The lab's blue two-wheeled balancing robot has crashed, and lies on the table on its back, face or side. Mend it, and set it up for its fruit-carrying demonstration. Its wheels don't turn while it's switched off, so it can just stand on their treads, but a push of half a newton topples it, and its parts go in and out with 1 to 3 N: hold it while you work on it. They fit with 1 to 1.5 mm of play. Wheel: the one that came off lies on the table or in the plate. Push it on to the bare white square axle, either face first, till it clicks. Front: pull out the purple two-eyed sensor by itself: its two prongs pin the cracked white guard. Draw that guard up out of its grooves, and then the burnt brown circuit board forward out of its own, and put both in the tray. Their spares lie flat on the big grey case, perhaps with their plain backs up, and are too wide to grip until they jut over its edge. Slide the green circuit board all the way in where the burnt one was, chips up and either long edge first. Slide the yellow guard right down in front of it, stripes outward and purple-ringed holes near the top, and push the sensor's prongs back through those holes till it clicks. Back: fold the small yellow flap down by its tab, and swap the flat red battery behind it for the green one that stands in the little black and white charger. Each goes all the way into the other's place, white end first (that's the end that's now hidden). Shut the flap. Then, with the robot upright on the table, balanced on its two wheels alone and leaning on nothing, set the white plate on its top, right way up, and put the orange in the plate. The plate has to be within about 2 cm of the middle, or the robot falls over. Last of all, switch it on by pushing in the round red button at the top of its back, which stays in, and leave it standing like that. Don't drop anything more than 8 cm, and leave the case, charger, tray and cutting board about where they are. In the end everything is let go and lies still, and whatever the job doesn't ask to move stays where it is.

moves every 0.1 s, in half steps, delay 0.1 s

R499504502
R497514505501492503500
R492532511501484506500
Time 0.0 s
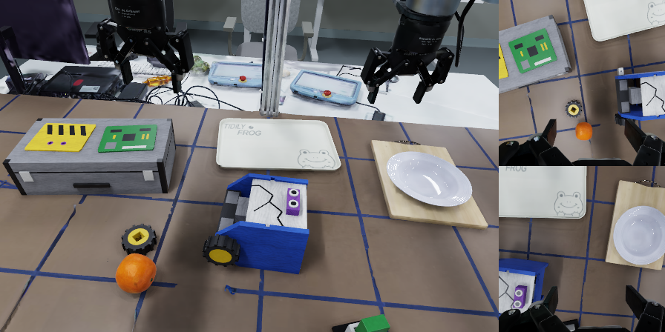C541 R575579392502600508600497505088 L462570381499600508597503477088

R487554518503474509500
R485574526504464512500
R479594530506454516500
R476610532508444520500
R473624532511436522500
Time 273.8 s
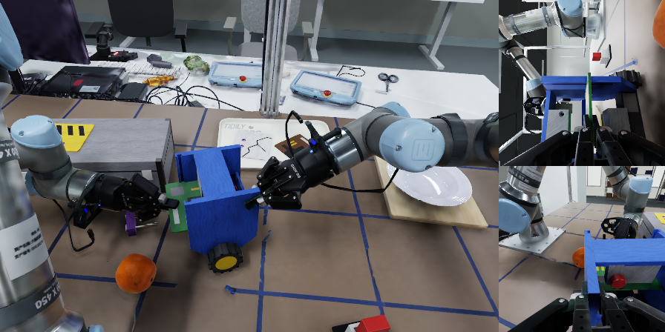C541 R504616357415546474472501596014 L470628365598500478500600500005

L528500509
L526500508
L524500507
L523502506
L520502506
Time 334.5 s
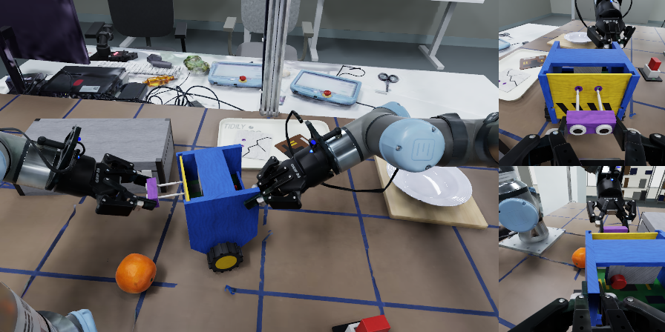C541 R504616357415546475472500596014 L460618364581554522527499404060

L506500502
L508498503
L507498505
L508498503
L508498503
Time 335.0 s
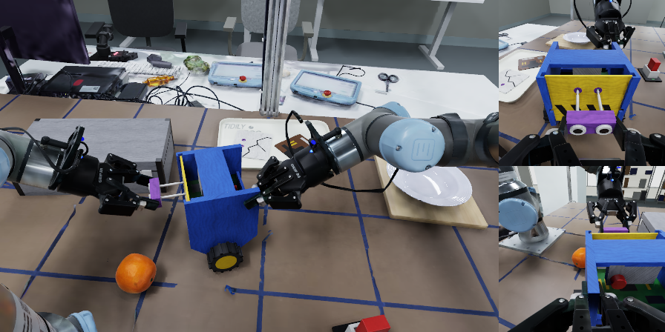C541 R504616357415546475472500596014 L461618364582554521526499403060

L508498503
L508498503
L508500503
L506500502
L504500501
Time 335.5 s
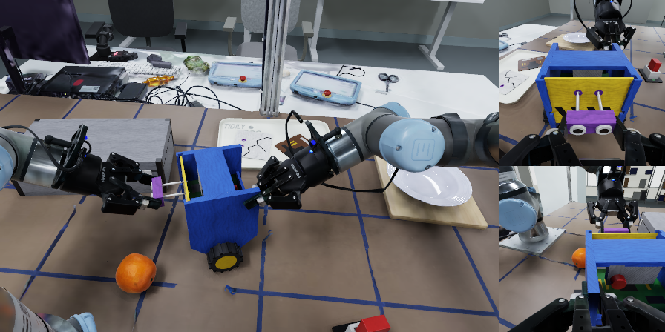C541 R504616357415546475472500596014 L462618364582554521526500403060

hold
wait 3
L508500503
L517500504
L520500506
L524500507
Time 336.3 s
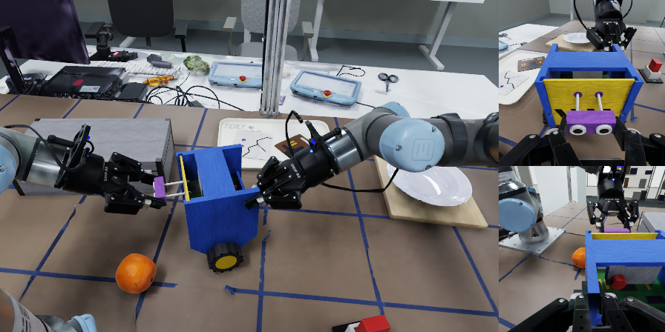C541 R504616357415546475472500596014 L464618365582554522526500403060

L524500507
L524500507
L523500506
L521500505
L518500505
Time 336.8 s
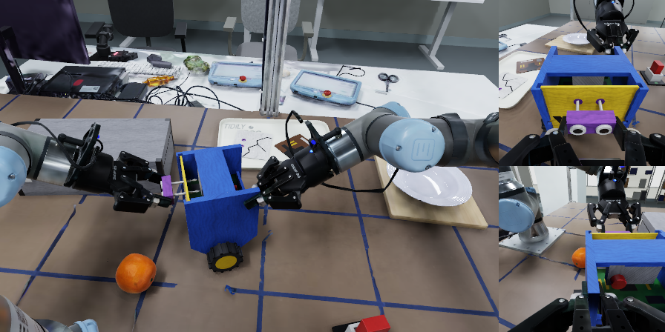C541 R504616357415546475472500596014 L467618366582554522526500403060

L517500504
L515500503
L512500504
L512500504
L510500502
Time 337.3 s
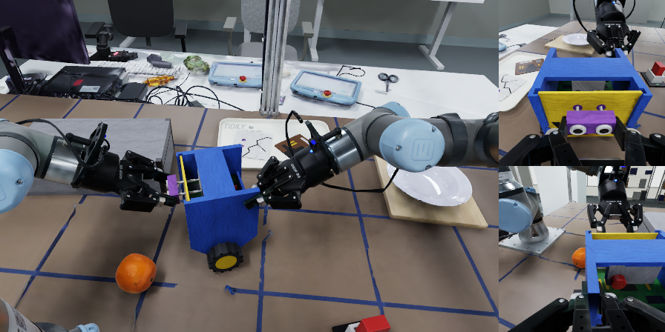C541 R504616357415546475472500596014 L469618366582554522526500403060

L509500504
L508500503
L508500503
L508500503
L508500503
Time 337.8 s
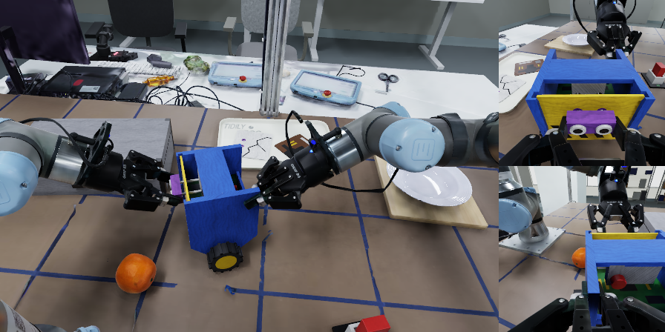C541 R504616357415546475472500596014 L471618367582554521526499403060

L508500503
L508500503
L508500503
L508500503
L508500503
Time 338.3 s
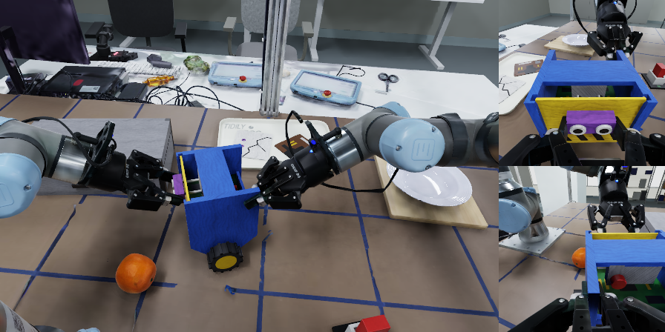C541 R504616357415546475472500596014 L472618367582554521526499403060

L508500503
L506500502
L504500501
hold
hold
